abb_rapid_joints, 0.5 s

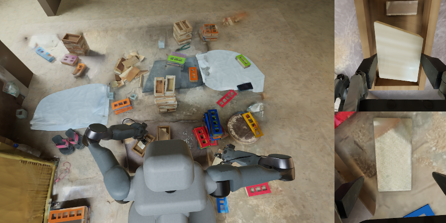R joints -32 12 -61 100 126 -1 33, 242 -443 98, 15 -9 -98, -54 -84 -1, 101. L joints -16 -57 100 -80 -105 41 -13, 429 208 114, 0 0 -100, -61 -79 0, 61. Camera -101 2 1587, 49 -2 -87, -7 -100 -2
T_ROB_R: MoveAbsJ [-32.0,12.3,-61.1,100.4,126.4,-0.7,33.0], vmax, fine, tool0;
T_ROB_R: g_MoveTo 100.9;
T_ROB_L: MoveAbsJ [-15.5,-56.5,99.8,-80.2,-105.3,41.1,-13.4], vmax, fine, tool0;
T_ROB_L: g_MoveTo 61.0;

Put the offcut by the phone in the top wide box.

T_ROB_R: g_MoveTo 101.4;
T_ROB_L: MoveAbsJ [-14.4,-57.7,100.2,-77.7,-104.7,40.7,-11.9], vmax, fine, tool0;
T_ROB_L: g_MoveTo 19.4;
